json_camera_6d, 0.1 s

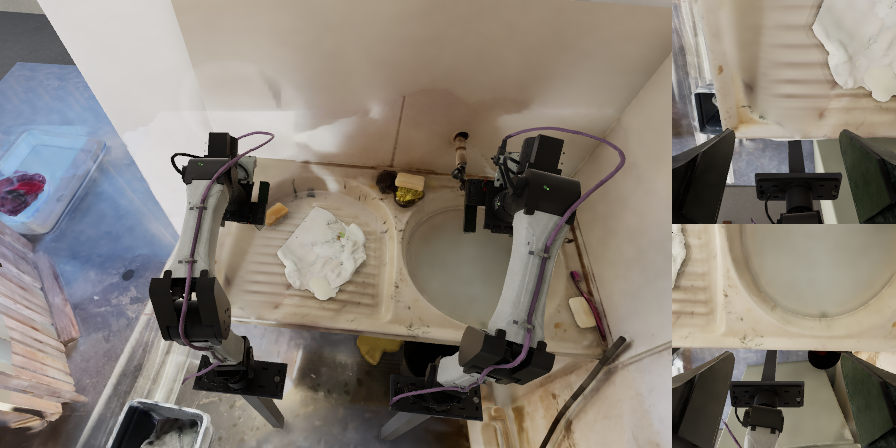R 314 9 804, 4 7 100, 100 8 -4, 87. L -224 -3 930, 2 21 98, 99 9 -4, 86. Camera 998, 2 -54 -84
{"right": {"position": [0.314, 0.009, 0.804], "rotation": [0.084, -0.994, 0.066, 0.996, 0.081, -0.044], "gripper": 0.087}, "left": {"position": [-0.224, -0.003, 0.930], "rotation": [0.102, -0.974, 0.205, 0.995, 0.095, -0.043], "gripper": 0.086}}

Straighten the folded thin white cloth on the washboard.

{"done": true}
